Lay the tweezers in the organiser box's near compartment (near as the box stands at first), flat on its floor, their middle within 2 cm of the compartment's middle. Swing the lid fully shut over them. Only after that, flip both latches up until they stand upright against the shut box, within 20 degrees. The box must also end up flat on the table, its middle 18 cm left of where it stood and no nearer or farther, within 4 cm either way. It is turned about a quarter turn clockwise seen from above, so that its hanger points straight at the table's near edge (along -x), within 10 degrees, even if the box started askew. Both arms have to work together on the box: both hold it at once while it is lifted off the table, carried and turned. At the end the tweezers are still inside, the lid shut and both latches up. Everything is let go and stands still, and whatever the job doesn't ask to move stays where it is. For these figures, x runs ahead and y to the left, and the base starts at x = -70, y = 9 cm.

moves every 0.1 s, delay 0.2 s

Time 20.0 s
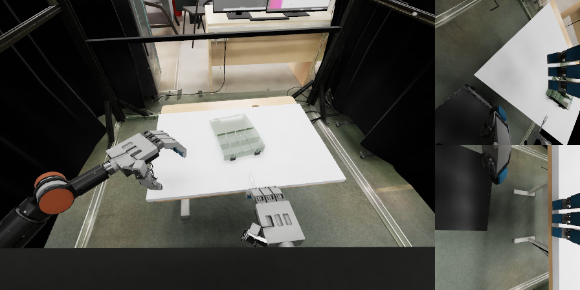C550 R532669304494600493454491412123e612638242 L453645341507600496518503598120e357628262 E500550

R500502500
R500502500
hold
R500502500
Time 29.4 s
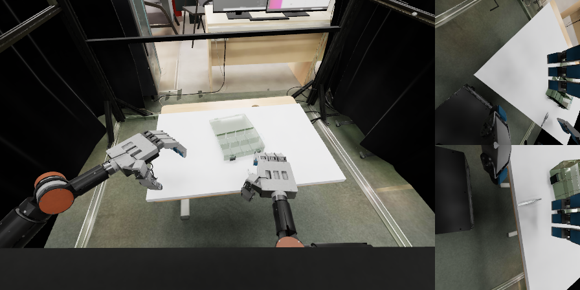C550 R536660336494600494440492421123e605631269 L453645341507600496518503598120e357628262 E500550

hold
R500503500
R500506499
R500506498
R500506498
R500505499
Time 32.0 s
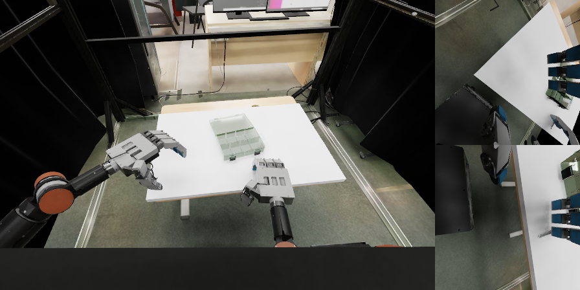C550 R536668335494600494440492421123e606631270 L453645341507600496518503598120e357628262 E500550

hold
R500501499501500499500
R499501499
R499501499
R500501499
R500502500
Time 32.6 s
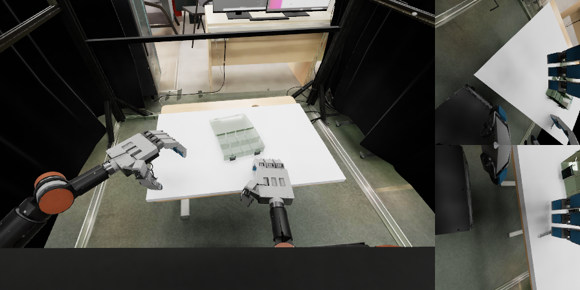C550 R536669335495600495439493421123e606631270 L453645341507600496518503598120e357628262 E500550

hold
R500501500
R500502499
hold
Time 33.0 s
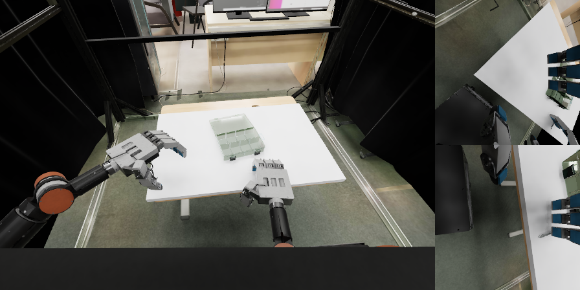C550 R536669335495600495439493421123e606631270 L453645341507600496518503598120e357628262 E500550

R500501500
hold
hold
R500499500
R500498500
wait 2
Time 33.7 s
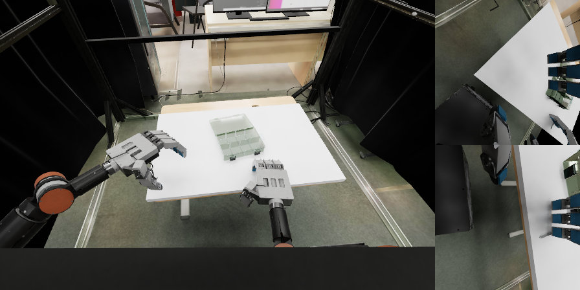C550 R536670335495600495439493421123e606631270 L453645341507600496518503598120e357628262 E500550

hold
R501490500
R501481500
R506487502
R511495504
R513498505
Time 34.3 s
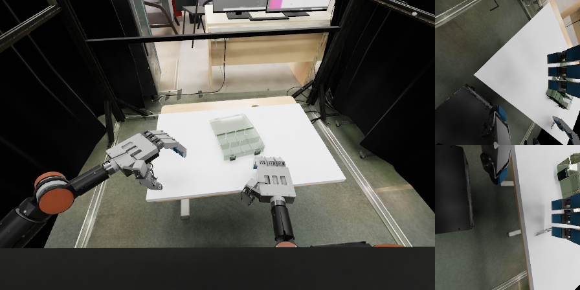C550 R538665335495600495440493421123e608631271 L453645341507600496518503598120e357628262 E500550

R513498505
R514498504
R510498503
R509499504
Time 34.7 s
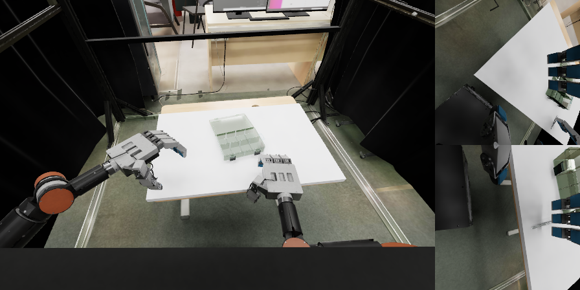C550 R543664337495600495440493421123e612631272 L453645341507600496518503598120e357628262 E500550

R512500504
R513500504
R512499504
R511499504
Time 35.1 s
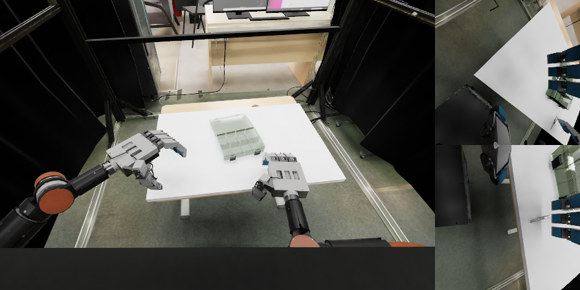C550 R548664339495600495440493421123e617631272 L453645341507600496518503598120e357628262 E500550

R510500504
R509500503
R508499502
R507499503
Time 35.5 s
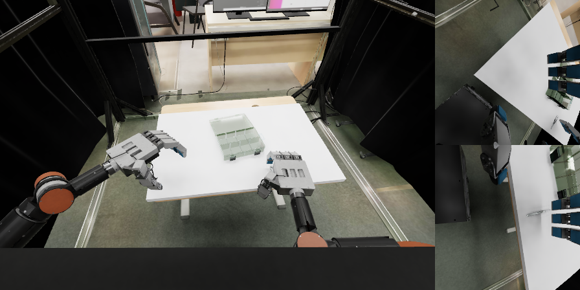C550 R552664340495600495439493421123e621630273 L453645341507600496518503598120e357628262 E500550

R506500503
R506500502
R506499502
R505499502
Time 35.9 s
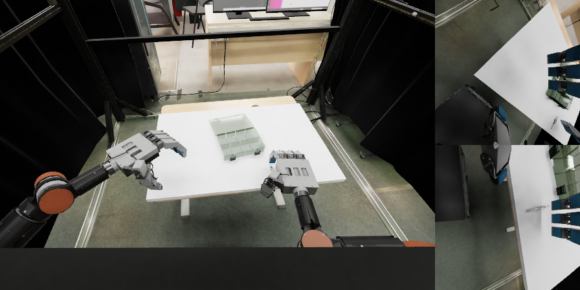C550 R555664341495600495439493421123e623630273 L453645341507600496518503598120e357628262 E500550

R504500501
R504500501
R504500501
R504500501
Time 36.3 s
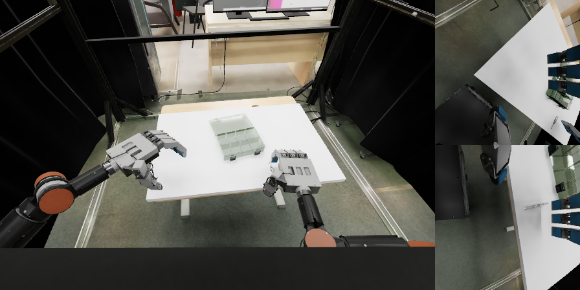C550 R557664342495600495439493421123e625630273 L453645341507600496518503598120e357628262 E500550

R503499501
R502499501
R502500501
R502500501
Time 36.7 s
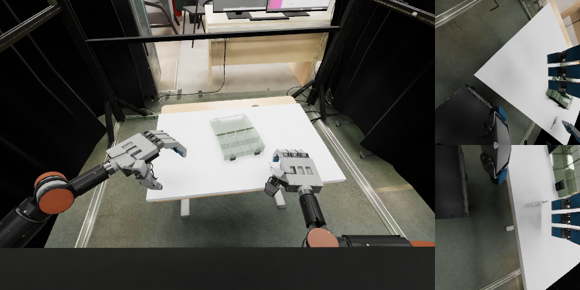C550 R558664342495600495439493421123e627630273 L453645341507600496518503598120e357628262 E500550

R503499501
R503499501
R502500501
R502500500
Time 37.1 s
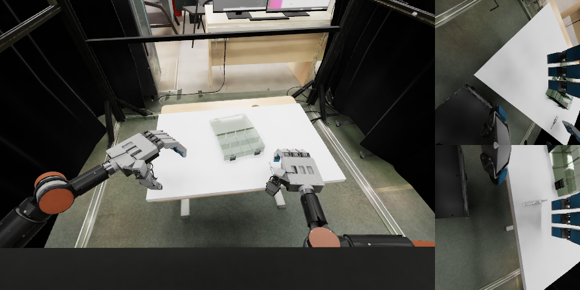C550 R559663343495600495439493421123e628630273 L453645341507600496518503598120e357628262 E500550

R502500500
R502500501
R502499501
R502499501
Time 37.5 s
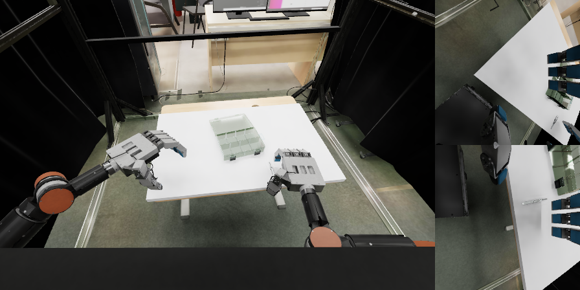C550 R560664343495600495439493421123e628629273 L453645341507600496518503598120e357628262 E500550

hold
hold
hold
hold
